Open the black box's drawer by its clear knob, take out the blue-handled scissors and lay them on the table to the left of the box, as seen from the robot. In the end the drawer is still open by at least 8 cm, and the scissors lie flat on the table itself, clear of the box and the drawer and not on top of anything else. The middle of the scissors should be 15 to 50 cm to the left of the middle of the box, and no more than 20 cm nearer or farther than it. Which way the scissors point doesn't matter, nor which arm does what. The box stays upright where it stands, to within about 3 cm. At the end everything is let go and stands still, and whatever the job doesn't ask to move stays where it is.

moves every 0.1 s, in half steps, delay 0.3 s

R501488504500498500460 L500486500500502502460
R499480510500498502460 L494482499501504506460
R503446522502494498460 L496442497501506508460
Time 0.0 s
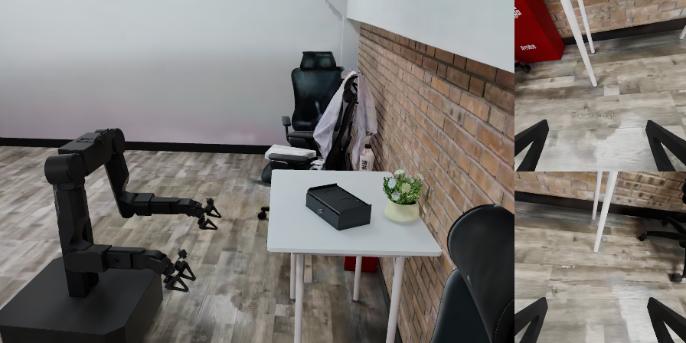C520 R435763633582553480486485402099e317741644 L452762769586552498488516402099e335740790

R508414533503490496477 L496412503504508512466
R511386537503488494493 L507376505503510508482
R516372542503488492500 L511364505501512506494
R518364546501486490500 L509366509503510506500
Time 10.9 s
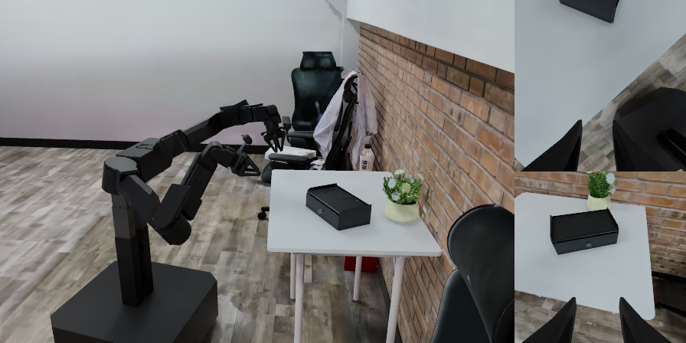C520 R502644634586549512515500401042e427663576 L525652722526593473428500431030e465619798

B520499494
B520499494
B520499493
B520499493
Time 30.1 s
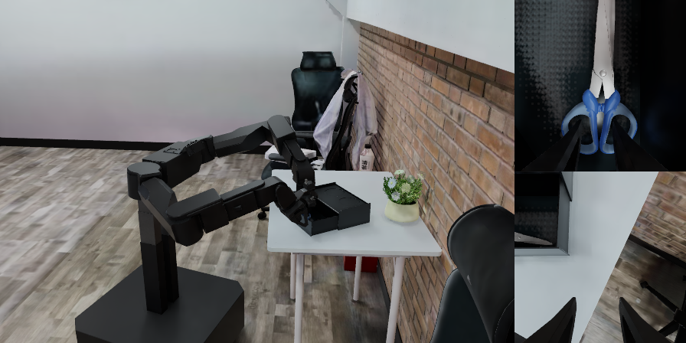C520 R539676596553582522539499408042e442647554 L544698654500600500403500476030e521620723

L498502501
hold
hold
hold
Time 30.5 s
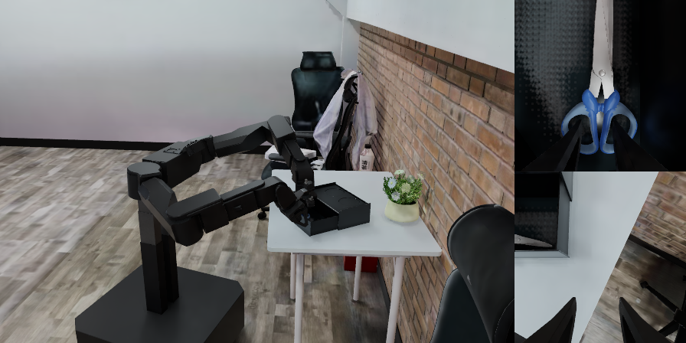C520 R539676596553582522539499408042e442647554 L544698653500600500403500477030e521621723

L500500500500500500478
L500500500500500500478
L500500500500500500489
L500500500500500500491
L500500500500500500491
L500500500500500500491
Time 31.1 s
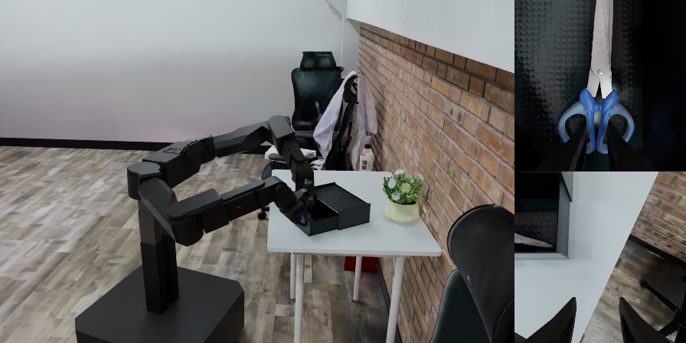C520 R539676596553582522539499408042e442647554 L544698653500600500403500477019e521621723

L500490500
L501478502
L504448500
L508416499
L516398497496498495490
L522384495492498492490
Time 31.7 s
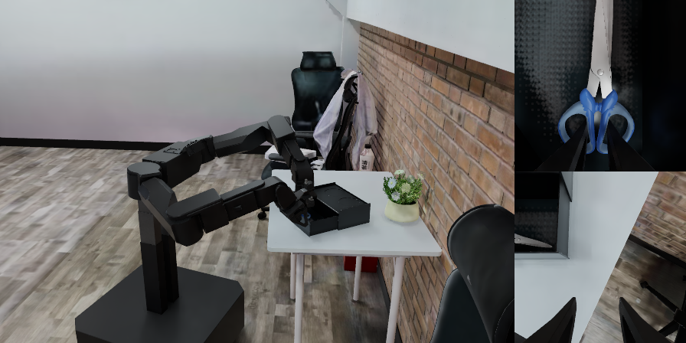C520 R539676596553582522539499408042e442647554 L543698654499600501403499477019e521620723

L522408495493496494490
L521432498494494496490
L514458498495496498490e485468500
L514466496494498496490e486472497
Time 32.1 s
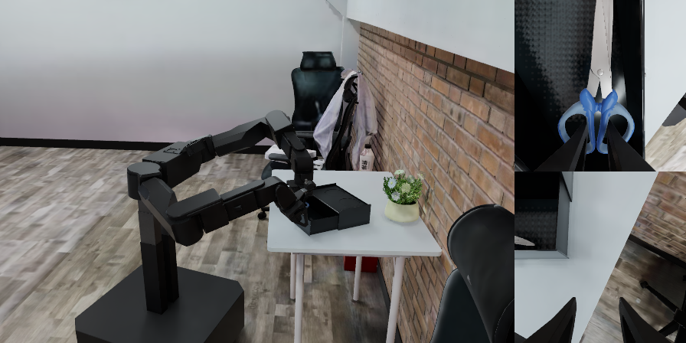C520 R539676596553582522539499408042e442647554 L542685654498600503402498479019e519615725

L519470503499496492490
L515478500498496494490
L513482499
L511482500
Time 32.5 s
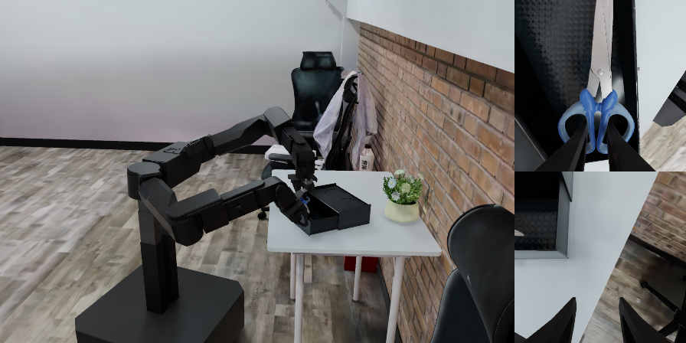C520 R539676596553582522539499408042e442647554 L542681654497600500402497479019e517612726

L511482500
L506486499
L504496500
hold
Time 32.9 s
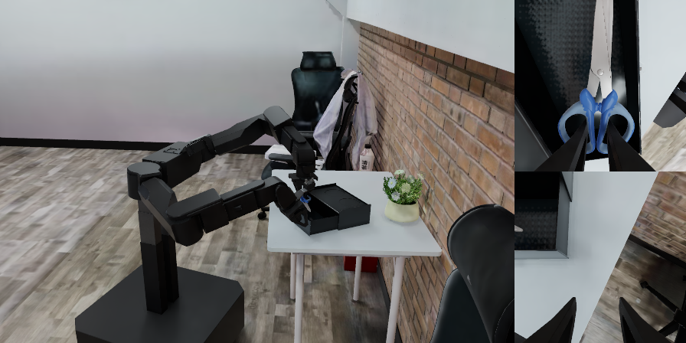C520 R539676596553582522539499408042e442647554 L543679654498600500402498478019e517611726

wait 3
L502500514
L505500526500498500490
L509498551502496499490
L514498572502494499490
L510500570
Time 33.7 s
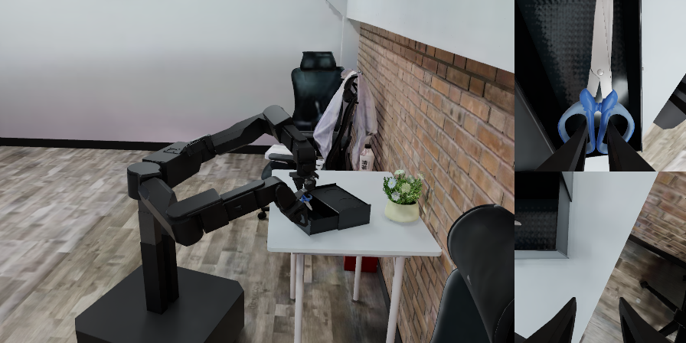C520 R539676596553582522539499408042e442647554 L545678655499600499403499477019e517610727

L506502569500498500490
L504502570500498500490
L507500577500496500490
L506502554
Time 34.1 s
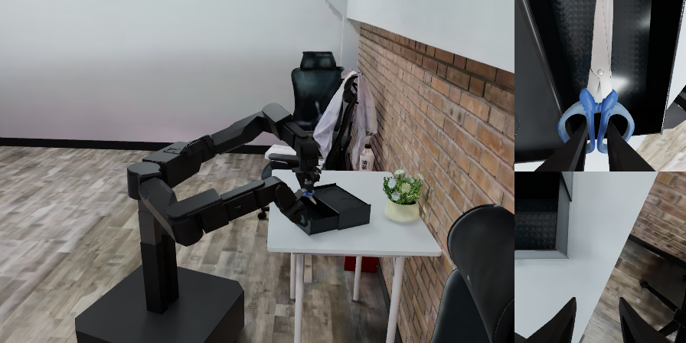C520 R539676596553582522539499408042e442647554 L548678667499600499404499472019e516610737

L504502550503498501490
L504502561503498501490
L507500573502496499490
L507500558
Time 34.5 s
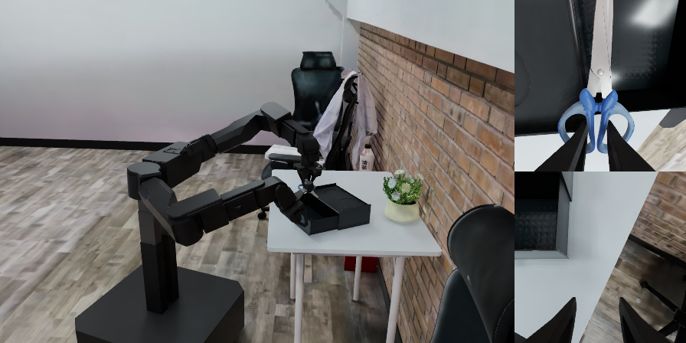C520 R539676596553582522539499408042e442647554 L551678680499600498405499469019e514611748

L505502552
L506502559502500499490
L509500572499496498490
L507500558
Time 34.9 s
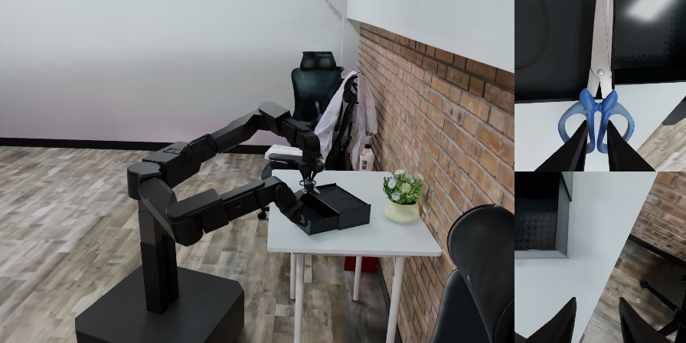C520 R539676596553582522539499408042e442647554 L553678691499600499406499466019e511612757

L505502552502496499490
L508500560502498499490
L511498571500496500490e481524552
L512500558500494500490
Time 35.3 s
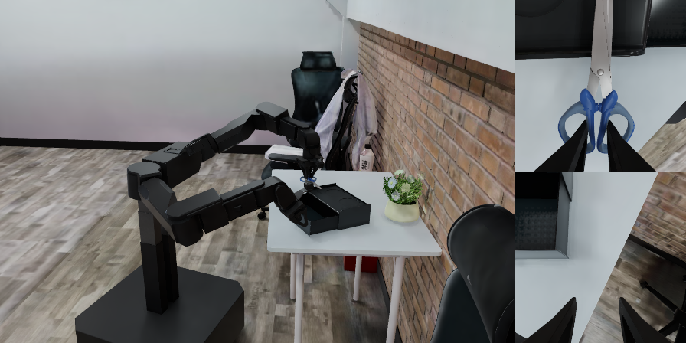C520 R539676596553582522539499408042e442647554 L555678703499600498407499463019e508614766

L512504549497494499490
L513506555499496498490
L514510568500494500490
L513510555500492500490
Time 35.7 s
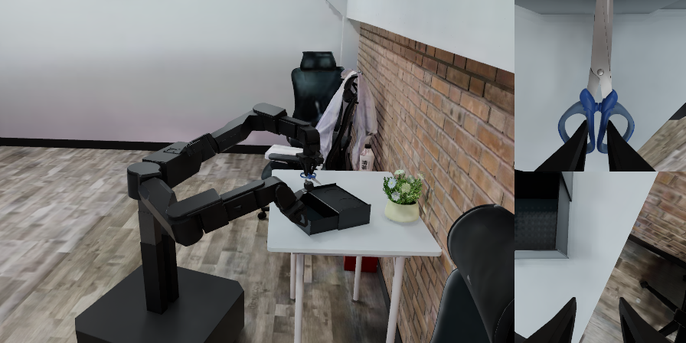C520 R539676596553582522539499408042e442647554 L556677715500600499408499462019e505617773

L509530542
L506552539
L504566544
L502554540502496506490
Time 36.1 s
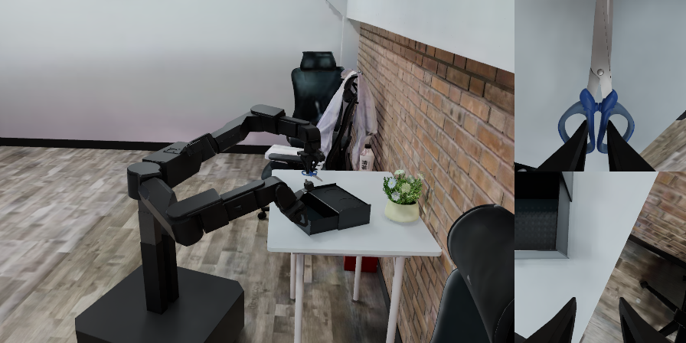C520 R539676596553582522539499408042e442647554 L559678725501600498409500459019e502620779

L501546528502496504490
L503542516e505530511
L496546517e505532511
L497540514
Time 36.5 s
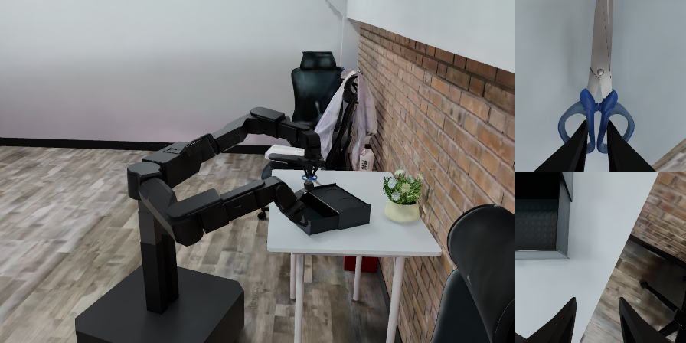C520 R539676596553582522539499408042e442647554 L560687731501600498409500459019e502624781

L502522510
L502516506
L500518504
L500520504
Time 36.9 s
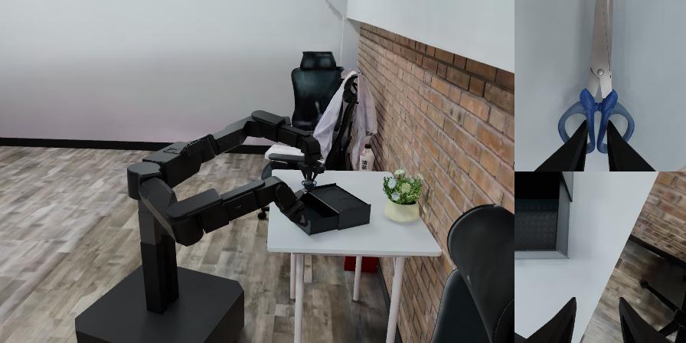C520 R539676596553582522539499408042e442647554 L560695733500600499409500459019e503628782

L500520504
L498522505
L497520503
L497514503
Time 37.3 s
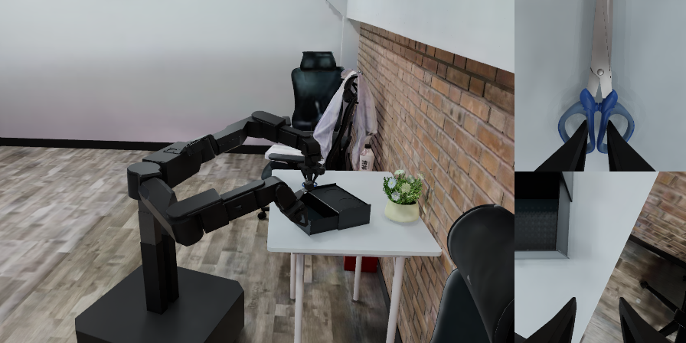C520 R539676596553582522539499408042e442647554 L561697734500600499409500459019e503628782

L497510503e501514506
L497506503e501514506
L496506502
L499504503
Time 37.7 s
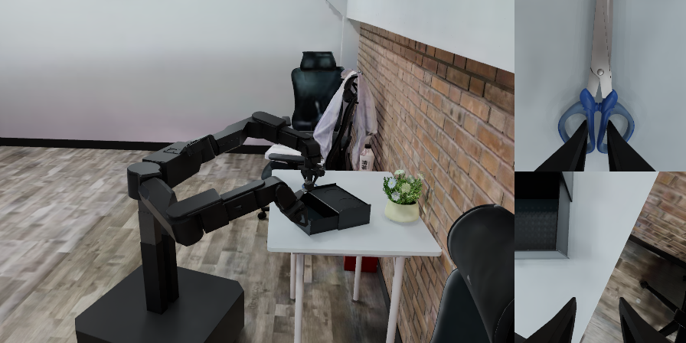C520 R539676596553582522539499408042e442647554 L561699734500600499409500459019e503629782

L498504501
L498504501
L498504501
L498504501
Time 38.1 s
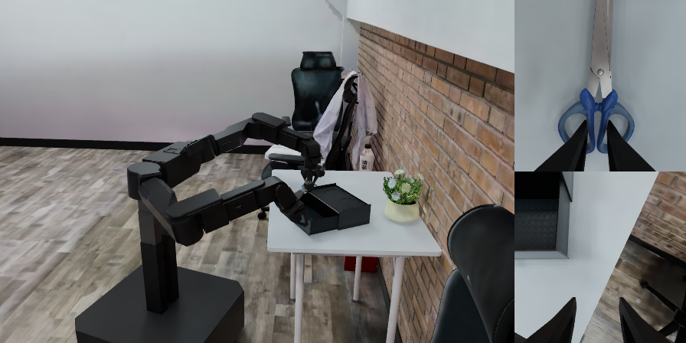C520 R539676596553582522539499408042e442647554 L561699734500600499409500459019e503630783

L498504501
L498504501
L499504503
L499502503
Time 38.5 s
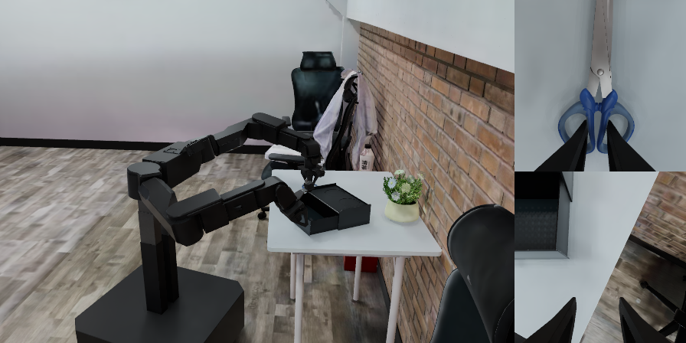C520 R539676596553582522539499408042e442647554 L561699734501600499409500459019e503630783

hold
L498502501501500502514
L499502503501500502514
L500498500500500500511
hold
L503484501
L500472500
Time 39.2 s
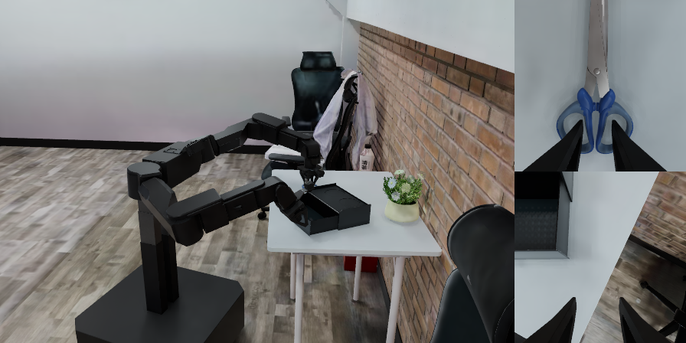C520 R539676596553582522539499408042e442647554 L560699734500600499408500460029e503631783

L498438496
L493412494
L486392488495500493500
L476396484495502493500
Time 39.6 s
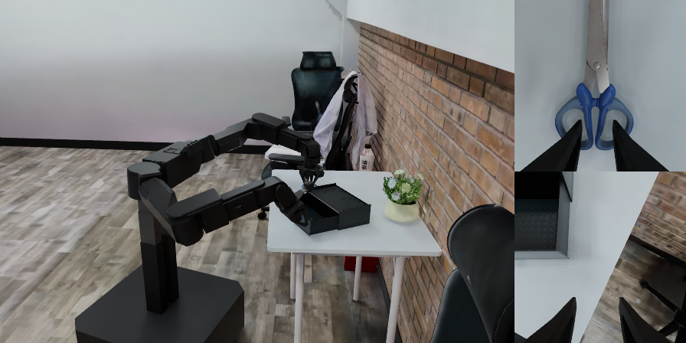C520 R539676596553582522539499408042e442647554 L559699735498600501409498459031e503630783

L474426485494506496500
L482450493
L488480492
L491492493
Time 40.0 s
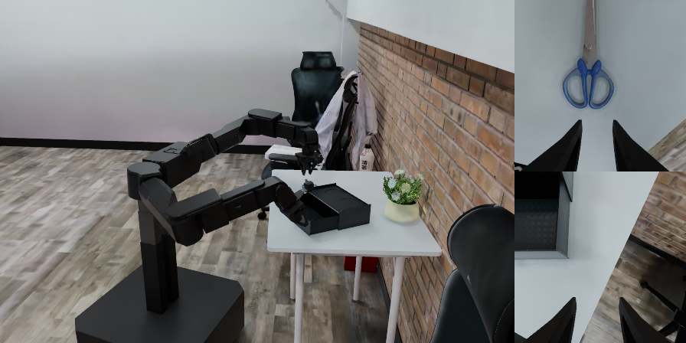C520 R539676596553582522539499408042e442647554 L557682735499600499410499457031e499625786

L497488493
L499486492
L498486490
L498486490
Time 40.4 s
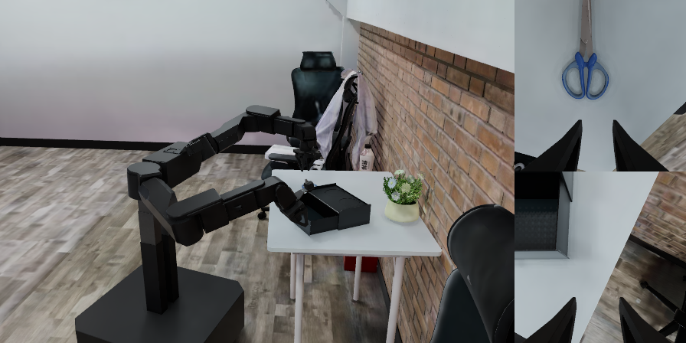C520 R539676596553582522539499408042e442647554 L555679736499600500409499458031e496622786

L498490494
L498496496
hold
hold
hold
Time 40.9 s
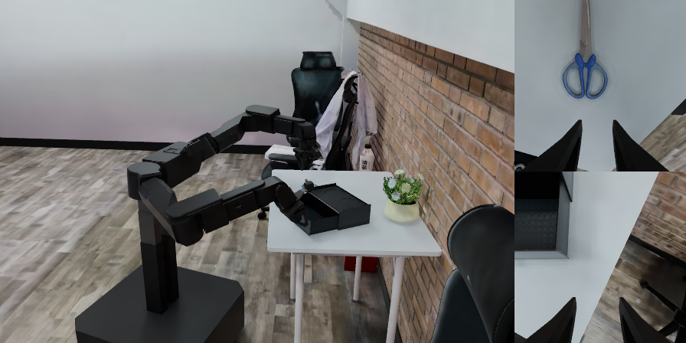C520 R539676596553582522539499408042e442647554 L555678735499600499409499458031e496621786

hold
hold
hold
hold
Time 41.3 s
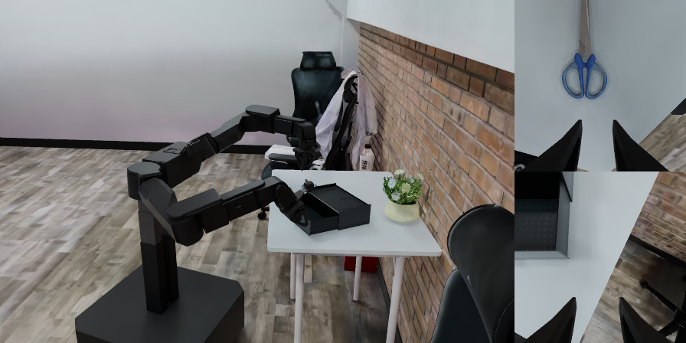C520 R539676596553582522539499408042e442647554 L554678735499600499409499458031e496621786

hold
hold
hold
hold
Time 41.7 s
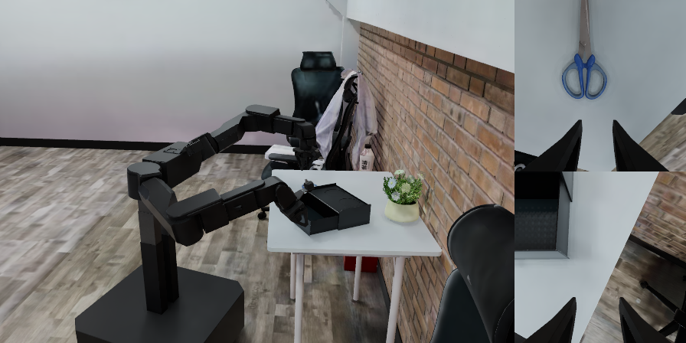C520 R539676596553582522539499408042e442647554 L554678735499600499409499458031e496621786

hold
hold
hold
hold
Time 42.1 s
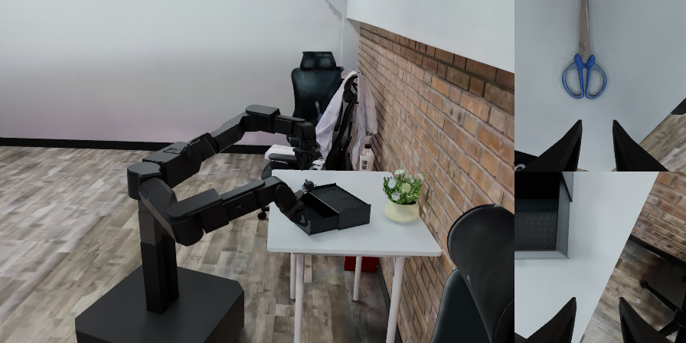C520 R539676596553582522539499408042e442647554 L554678735499600499409499458031e496621786

done
